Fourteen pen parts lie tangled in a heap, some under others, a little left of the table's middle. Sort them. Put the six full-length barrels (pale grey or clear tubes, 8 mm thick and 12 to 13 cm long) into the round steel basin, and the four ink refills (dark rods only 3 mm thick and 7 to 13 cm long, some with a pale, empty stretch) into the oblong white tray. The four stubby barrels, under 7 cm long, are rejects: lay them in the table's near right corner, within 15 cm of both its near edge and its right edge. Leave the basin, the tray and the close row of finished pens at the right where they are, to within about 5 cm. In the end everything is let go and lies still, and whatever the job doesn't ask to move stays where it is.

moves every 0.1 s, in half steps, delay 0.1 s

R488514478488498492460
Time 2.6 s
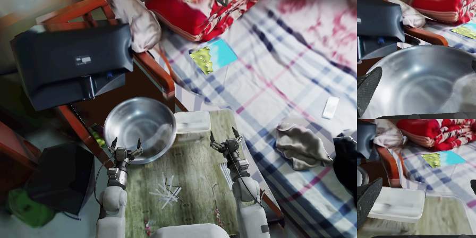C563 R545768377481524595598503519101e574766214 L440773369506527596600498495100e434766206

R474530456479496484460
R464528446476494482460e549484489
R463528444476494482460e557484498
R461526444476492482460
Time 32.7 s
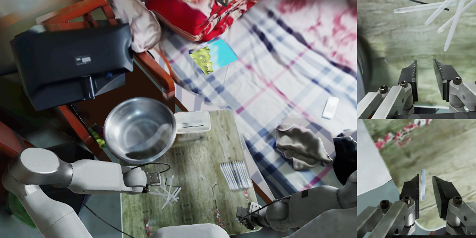C563 R565812281479597507533501594019e624656283 L462810321503599515506515401019e399666299

L502512491491516504500e567462534
L501514482487520506500
L503514485487518505500
L503508493492510501500e553478521
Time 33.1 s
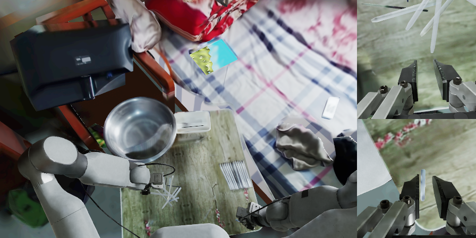C563 R565812281479597507533501594019e624656283 L464813317503600506494506400019e412660306

L500508498496506503500e552478519
L497508494499506504500
L500508490496506501500
L504510487496506499500
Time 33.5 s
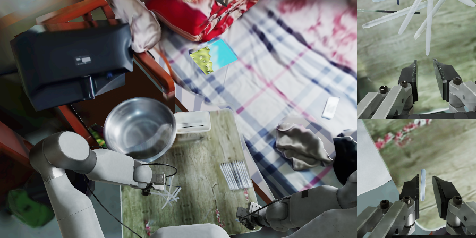C563 R565812281479597507533501594019e624656283 L464814316502600504490504401019e418659308

L504510489496506501500e526500509
L504510487494506501500e528500511
L501506494
hold
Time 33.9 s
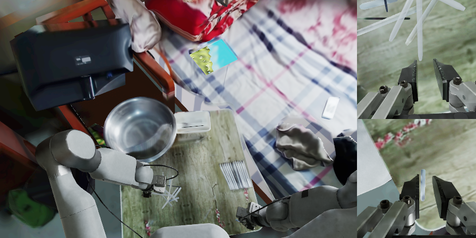C563 R565812281479597507533501594019e624656283 L465816314502600501487501401019e421659310

hold
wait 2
L500506500
L500512502
L500512502
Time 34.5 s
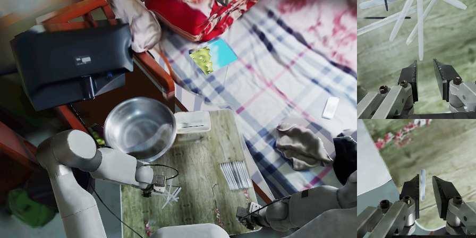C563 R565812281479597507533501594019e624656283 L465817314502600500486501401019e421660310

L500512502502502500500
L502512502
L500510500
L500510502500502500500
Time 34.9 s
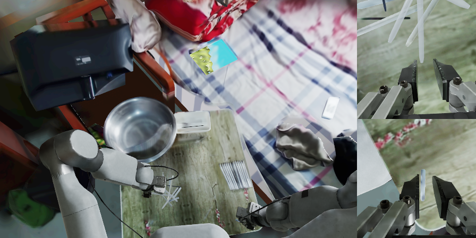C563 R565812281479597507533501594019e624656283 L465819314502600501485501401019e422662311

L501514504
L500512500
L500512500
L500512502500502500500
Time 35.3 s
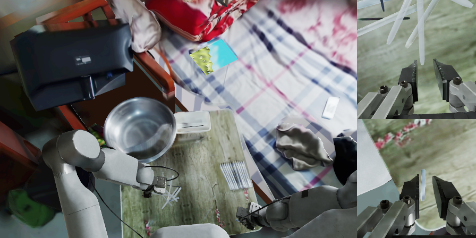C563 R565812281479597507533501594019e624656283 L465821314502600501484501401019e422664312

L500510502
L500510502e492516501
L502514502e492520501
L502510500
